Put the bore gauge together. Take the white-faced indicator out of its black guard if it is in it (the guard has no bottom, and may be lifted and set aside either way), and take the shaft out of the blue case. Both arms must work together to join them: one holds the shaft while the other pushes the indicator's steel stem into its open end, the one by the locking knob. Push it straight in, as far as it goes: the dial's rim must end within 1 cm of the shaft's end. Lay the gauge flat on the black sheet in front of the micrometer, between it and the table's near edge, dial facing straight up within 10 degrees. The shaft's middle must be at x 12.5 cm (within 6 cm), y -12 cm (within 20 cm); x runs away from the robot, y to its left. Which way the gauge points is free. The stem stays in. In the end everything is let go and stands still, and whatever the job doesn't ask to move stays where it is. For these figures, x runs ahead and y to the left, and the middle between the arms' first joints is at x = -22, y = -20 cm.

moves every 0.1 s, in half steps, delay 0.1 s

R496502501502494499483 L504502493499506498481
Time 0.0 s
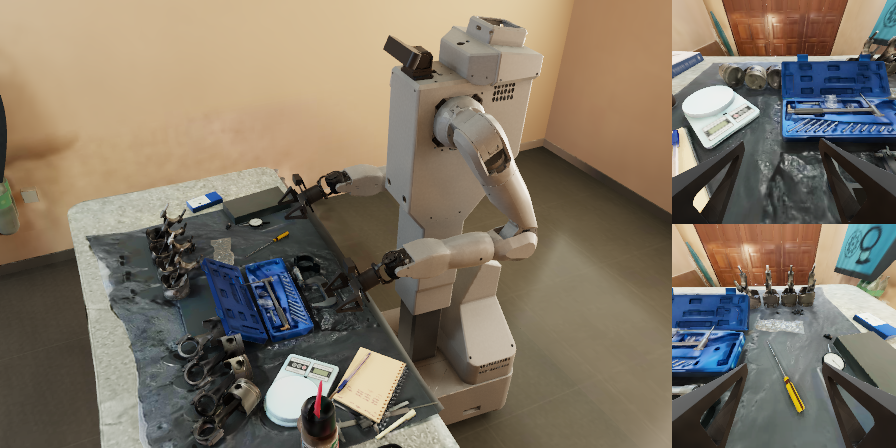C534 R452792697412535469467500594089e603784747 L496798584413537467464500593089e644783643

R490500503503488497483 L510508491500514494481
R482502511511474493491 L518512475497524488490
R483500513509480496500 L516512475497522488500
R475496515512474497500 L519514470496524486500
R483496505508480498500 L516512481499522490500
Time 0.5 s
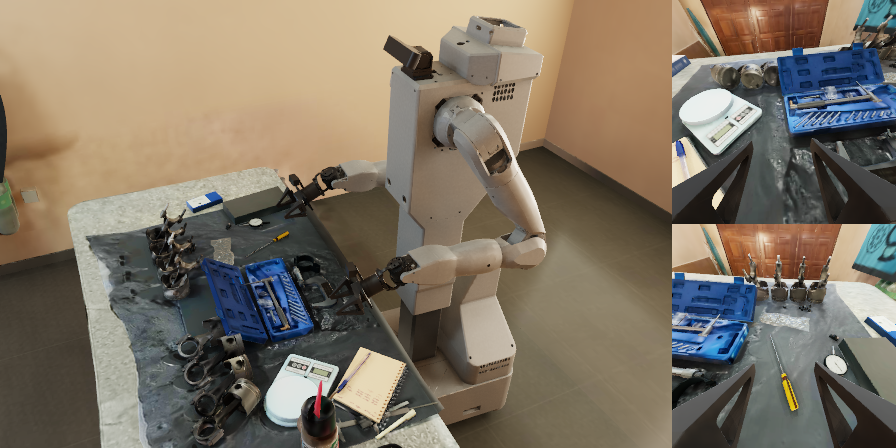C534 R450794699419541459453496588071e596784758 L499798578412543480480504598068e648782629

R479502507511468493500 L519516477499524488500
R482498509507478496500 L520516472498524486500
R473500515513466495500e416484592 L523518469496528485500
R477496514512478497500 L521516470496526486500
R474502513514464492500e408474590 L523518467496528486500
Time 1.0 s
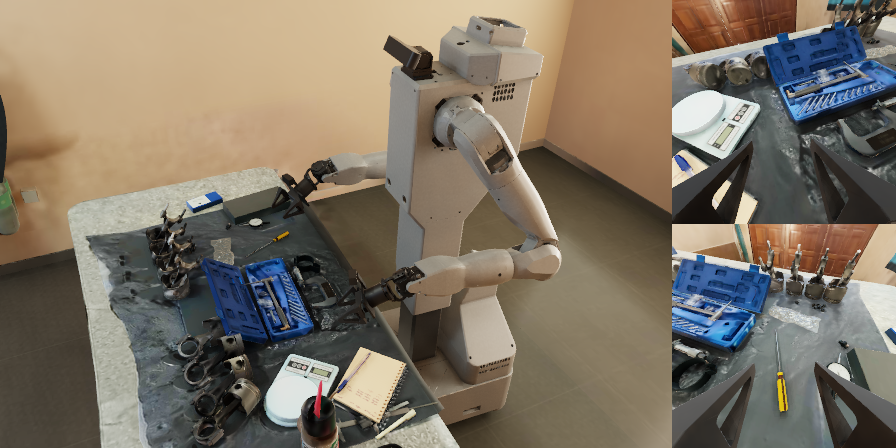C534 R448796700432548445434494575071e584782773 L503799571414551499503507600068e652777608

R478496510509474496500 L521516470498526486500
R471500516513466495500e406466584 L524518467498528486500
R477496514510476497500 L523514467497526488500
R473498515515466494500e406460574 L524518465496528486500
R480496509509476496500 L523514469496526486500
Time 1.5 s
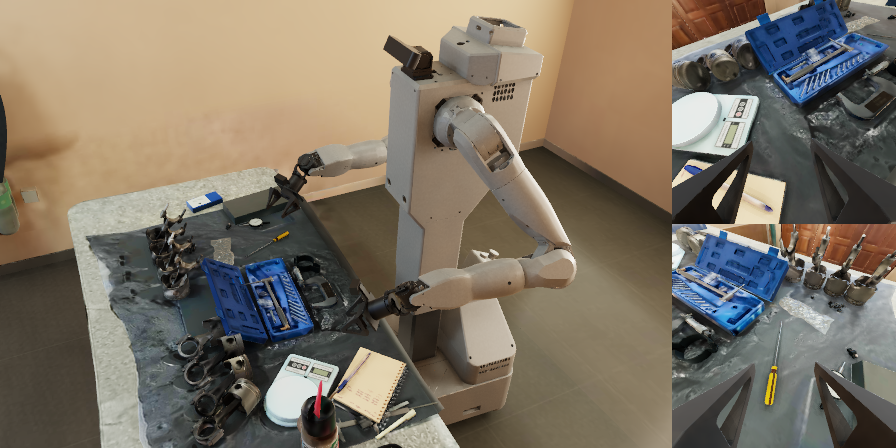C534 R445798703449556435418493557071e568776787 L507802564422560518528508596068e654768586

R472498513513466495500e404456560 L523516463496528485500
R478494510510476497500 L520512466496524486500
R472496513512470497500e415456547 L523514461496528486500
R476494512510476497500 L521512470499524488500
R470498518514468496500 L525514460498526484500
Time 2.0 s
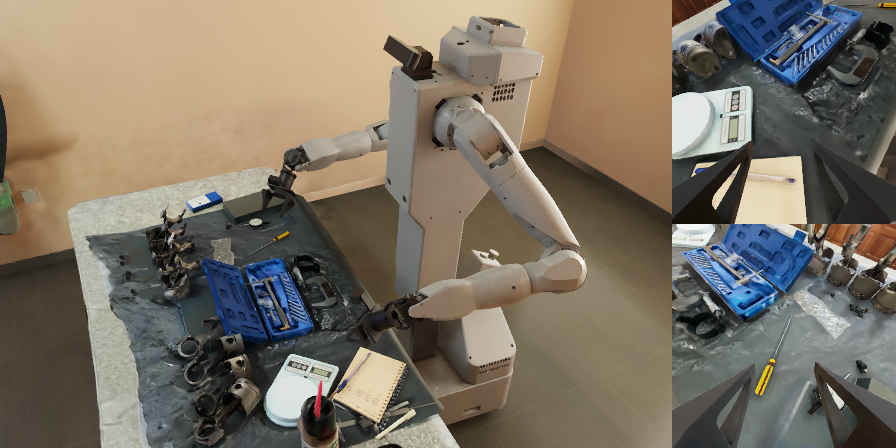C534 R442800704470565430406495535071e552769797 L513804555435569533550507586068e652757568

R474494513508478500500 L519512468497522488500
R467494517513470501500 L520512466497524488500
R467494515513464501500 L523514463496530486500
R472498518514470498500 L518512475497520488500
R458486521514474505500 L508504475497508495500
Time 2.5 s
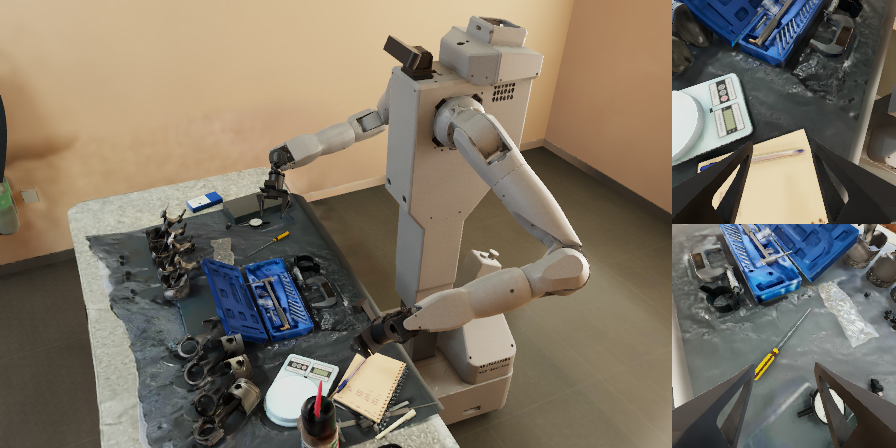C534 R441804706491571430401497510071e537761802 L517806549450575543568502574068e648748556

R469488516509478504500 L505504495
R472496513511472501500 L512512497503506495500
R476496512509478502500 L512512499503506495500
R473500515511472503500 L505508497
R472490513508478506500 L502506501
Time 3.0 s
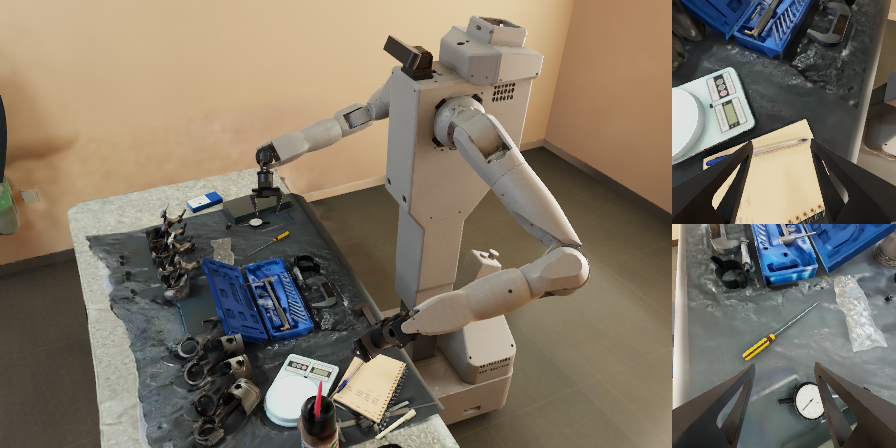C534 R437806709508577436401497484071e523755802 L518806546454576545571502570068e646745553

R463488518512474507500 L505506503
R474490513510478506500 L507506502
R470500518512468507500 L507508502
R464502522515456511500 L503504503
R459506525518452512500 L502502501
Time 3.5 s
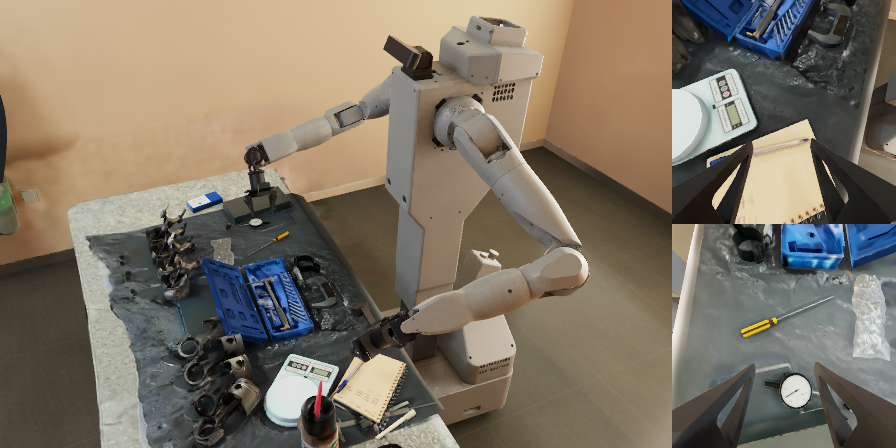C534 R433809715521584451410497456071e513753798 L517805546453576545571502570068e645745553

R454500520516452514500
R456500520516452514500
R461504518516452512500e446474475
R467502515513460509500e452470483
R466496519511466510500
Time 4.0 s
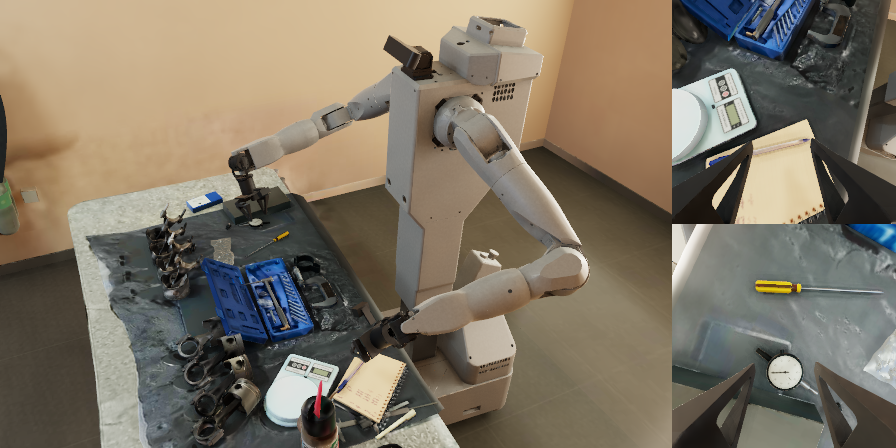C534 R428815719531591474439499421071e503750791 L517806546453576545571502570068e645745553

R467488517506480509500
R475486508504490507500
R488492503503496503500e485476506
R496494501e487478507
R490486503
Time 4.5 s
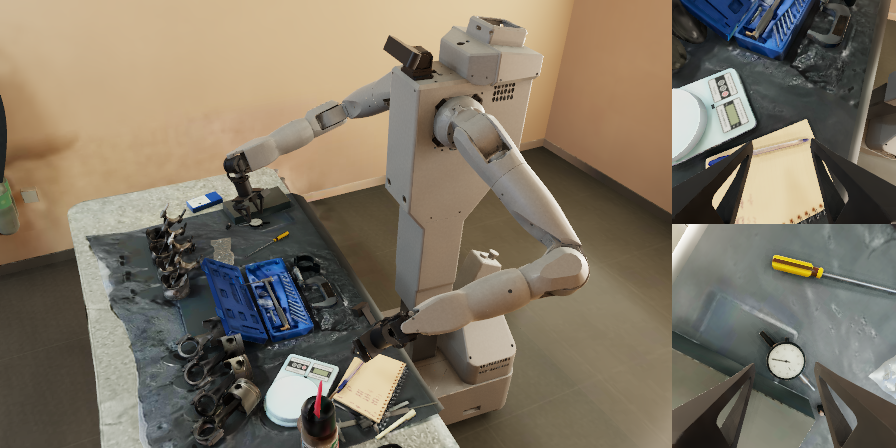C534 R426817721531594483449502414071e498747789 L517806546454576545571502570068e645745553

R485480504
R488486503
R496494501
hold
hold
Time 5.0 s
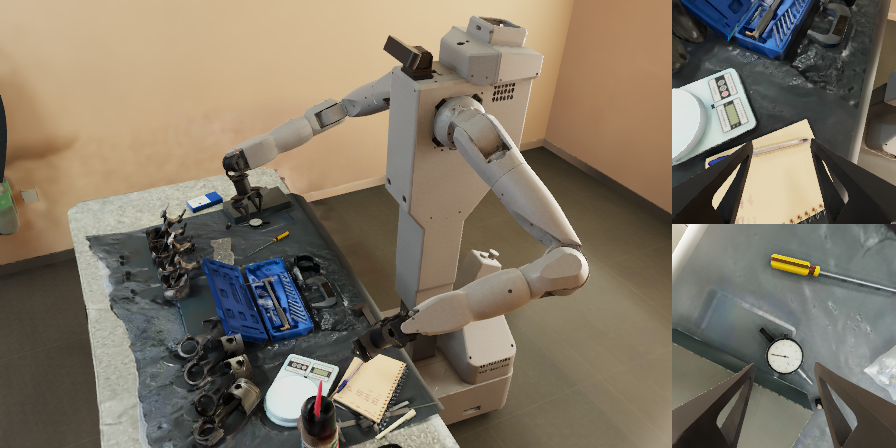C534 R423814722529594482447500415071e497746790 L518806546454576545571502570068e645745553

hold
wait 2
R503510495
R506520492
R510534491
R512542491e497500497
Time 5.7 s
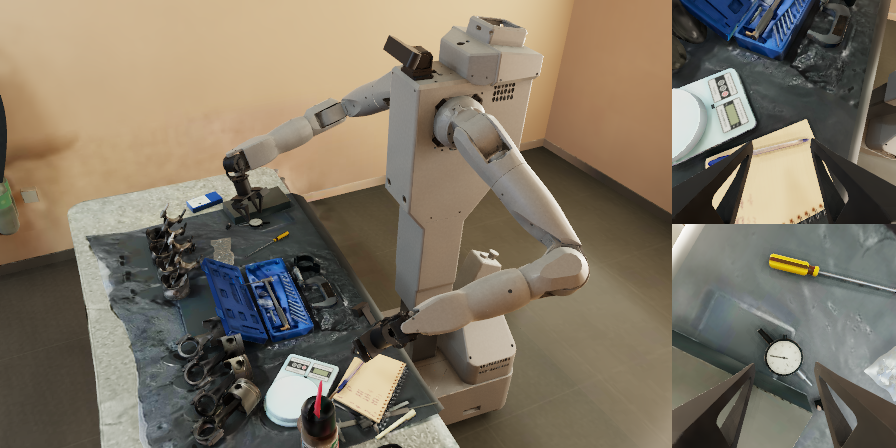C534 R423815721528594481447499415071e497746790 L518806546454576545571502570068e645745553

R511540495e495496497
R503526503
R490506503498502501460
R492498500498502501460
R498500501500500500460
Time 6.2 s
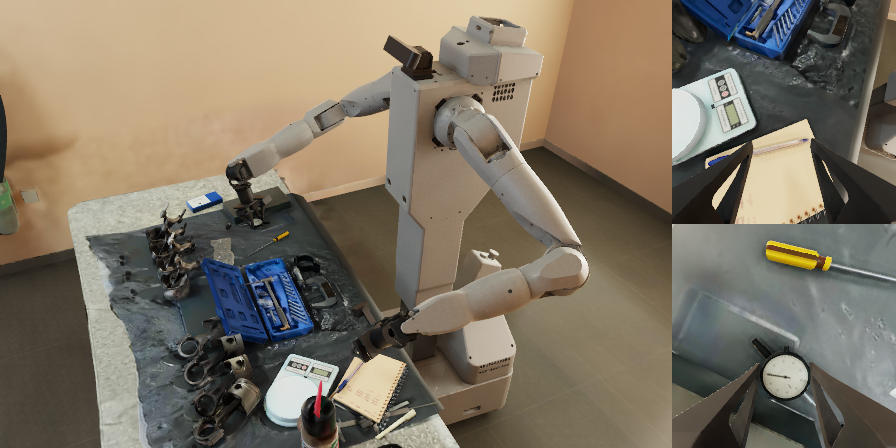C534 R426823721530594482447501415053e497747789 L518806546454576545571502570068e645745553

R500500500500498500460
R500500500500500500460
R499500498500500500460
R500486500
R500470500
R500446494
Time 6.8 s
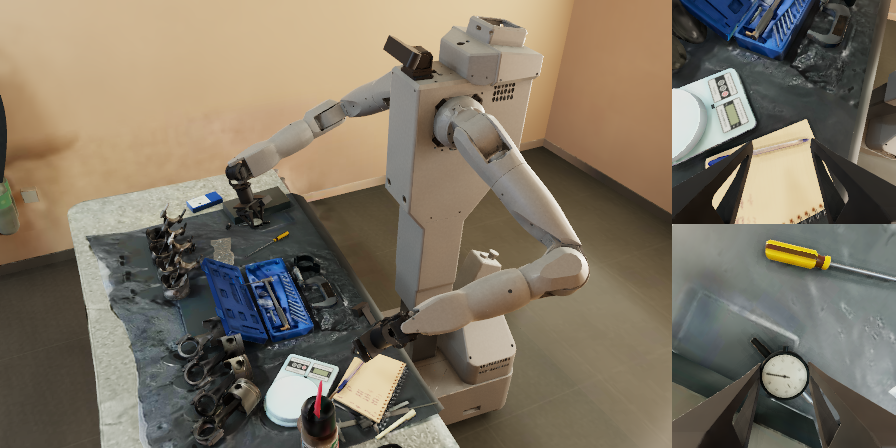C534 R426821720530594482447501415053e497746790 L518806546454576545571502570068e645745553

R500426492e488460526
R518442456499506502490e490470517
R532460424499512504490
R555486395499512502490
R572502380499510498490
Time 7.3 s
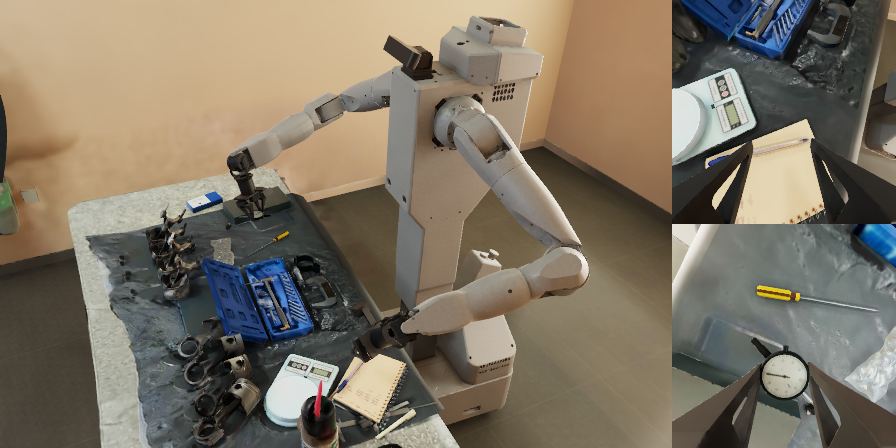C534 R430808708526595480440499420053e496743791 L518806546454576545571502570068e645745553

R578508380499510498490
R575506381498512499490
R571502382498512499490
R569500383498512499490e492530453
R572500380498512501490e492532446
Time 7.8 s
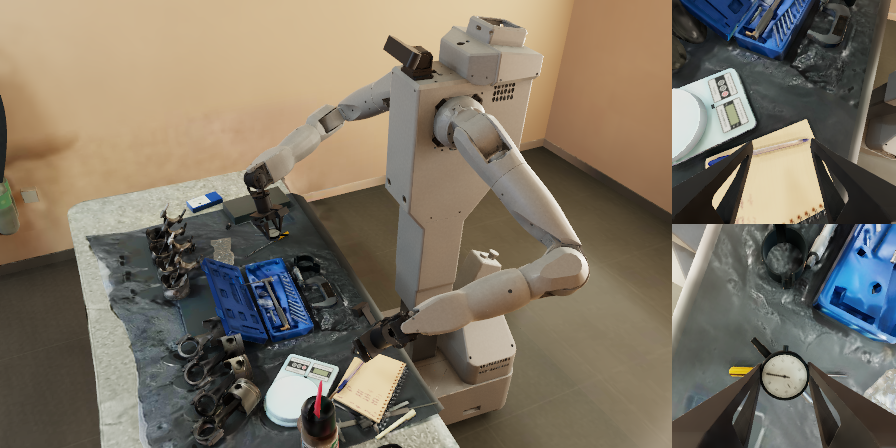C534 R449811680525594477431501428053e495751781 L518806546454576545571502570068e645745553

R568494381498510501490
R566490380498510501490
R568494379498512501490
R567492377496512501490
R569492377496512499490
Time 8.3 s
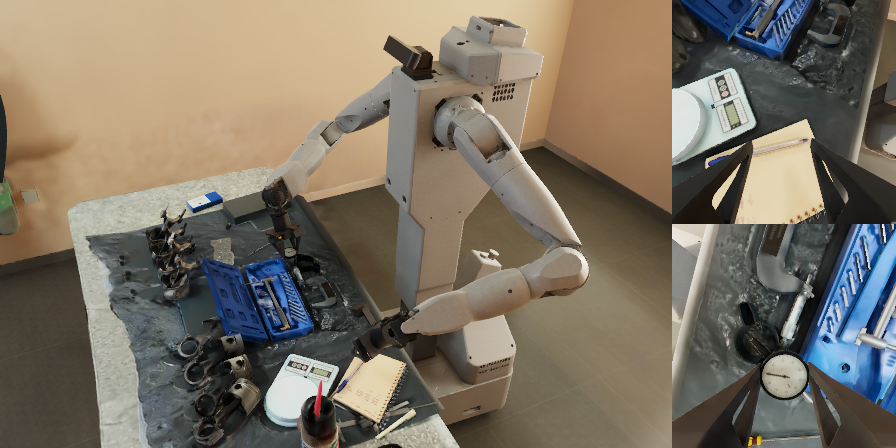C534 R465811652522594475423501437053e495760765 L518806546454576545571502570068e645745553

R570494379498512499490
R570494379498512501490
R567492377496512501490
R567490377496512501490
R568492379498512499490
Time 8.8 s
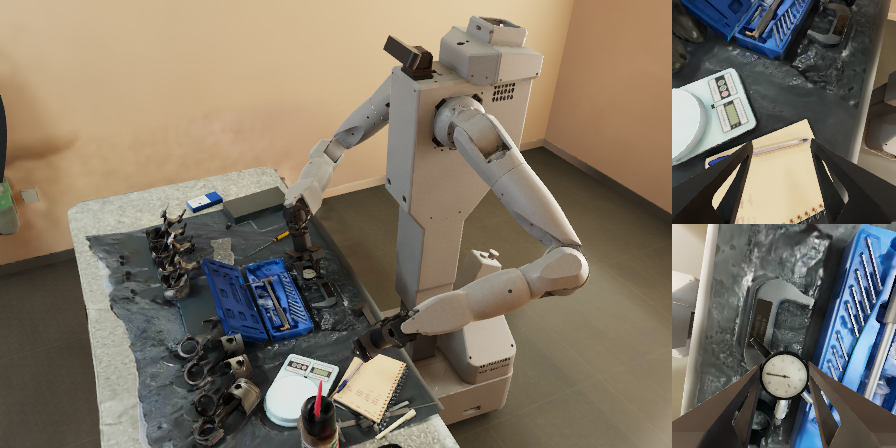C534 R481811626519594472416501445053e497768746 L518806546454576545571502570068e645745553

R568492379498512499490e539538389
R570492379498512501490e549538386
R575494375498514499490
R587500372499514496490e619556362
R596502368498514494490e657558348
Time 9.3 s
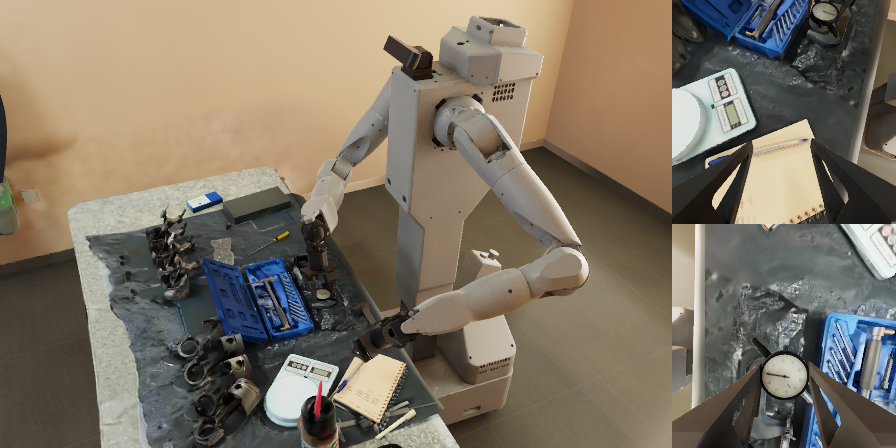C534 R494810598513594470411498455053e508776720 L518806546454576545571502570068e645745553

R585518381498514494490e651546366
R580532393498514494490e639532381
R566550421500510494490e619526411
R549564450500504494490e599520443
R536556478
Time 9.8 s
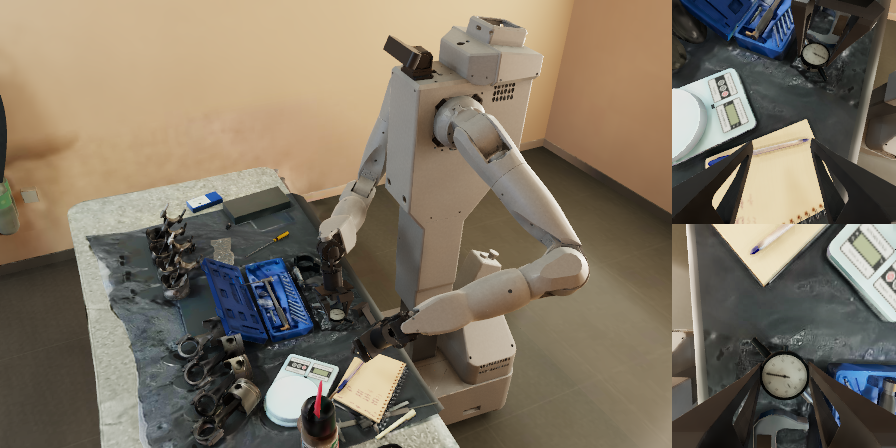C534 R504817581512594468408498462053e528783702 L518806546454576545571502570068e645745553

R516540500
R499518504
R494502500e512502497
R500502500500500500520e512502497
R501500498498500501520
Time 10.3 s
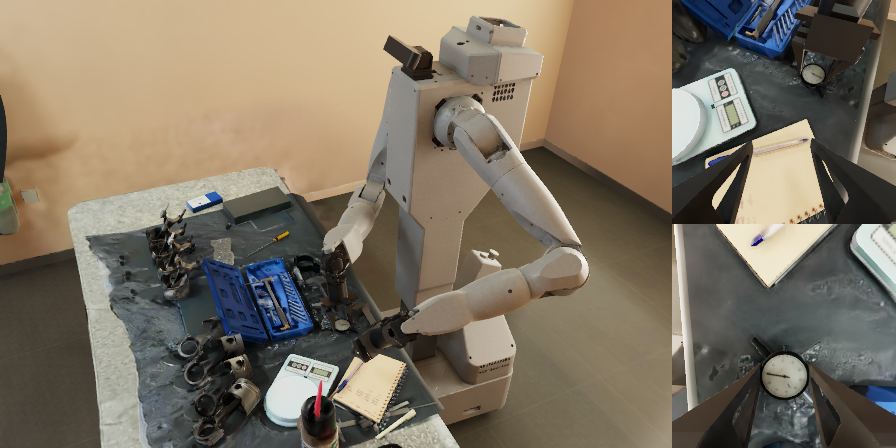C534 R504822581512594469407499463053e535784699 L518806546454576545571502570068e645745553

R508502500500500500518
R509502502
hold
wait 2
R500486500
R500470500
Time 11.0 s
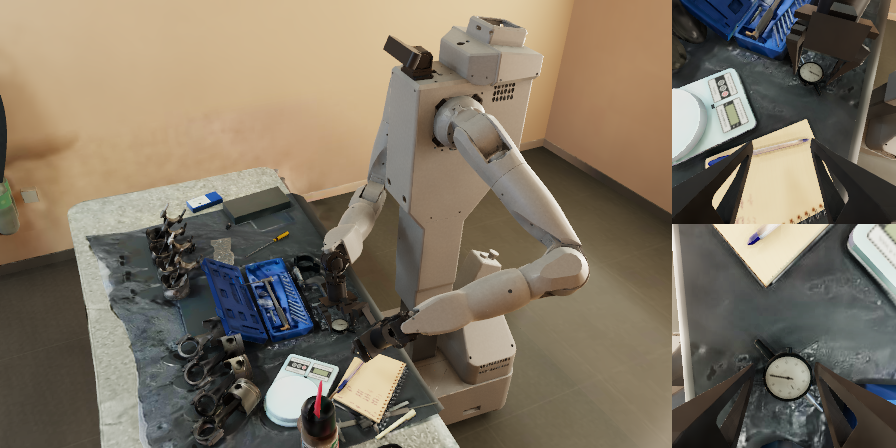C534 R505822581513594469407500462071e536784699 L518806546454576545571502570068e645745553

R494444502498500501500
R482426503
R434444515487500499500e482496509
R392470528478500495500e488502518
R372496541477502491460 L497502511
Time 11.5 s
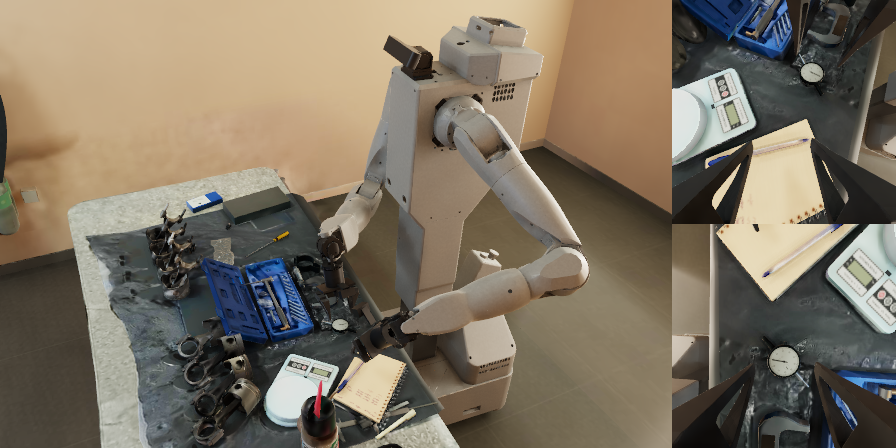C534 R495807582515590459407498462071e531783700 L518806546454576545571502570068e645746553

R385514551479500489460 L491504523
R386512546477500490468 L482508548
R383508543477500491489 L471508570
R400506536481500492500e448486524 L465506581
R413502531486500493500e446484522 L463504582
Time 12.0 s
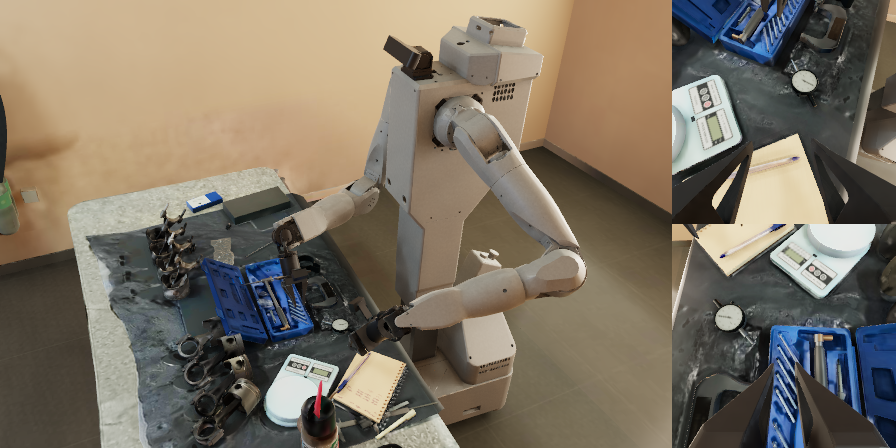C534 R469810593525578442407502463024e526783705 L514809559455577546571500570068e644749555

R433496521491498498500 L462504578
R454494512494500500500 L460504578
R480496503 L465502571
R496498499 L467500562
L476500541
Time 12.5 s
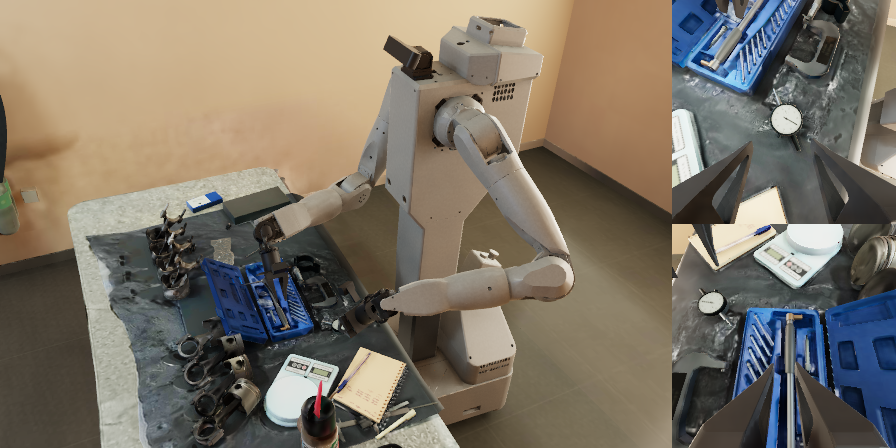C534 R459809597526575439407501462024e520781708 L508812578455577546571500570068e640756559

Re488496511 L482498525
Re488496511 L488498509
R495500503 L492496500
R490496503 L493496498
R496498499 L496498499
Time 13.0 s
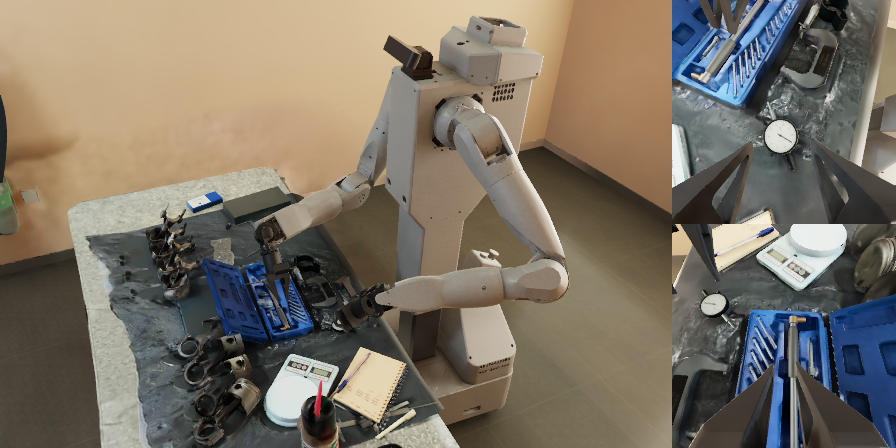C534 R460809596526574438408501461024e519781708 L506812582455576546571500570068e639758561

L496498499
L495496497
L496496499
hold
hold
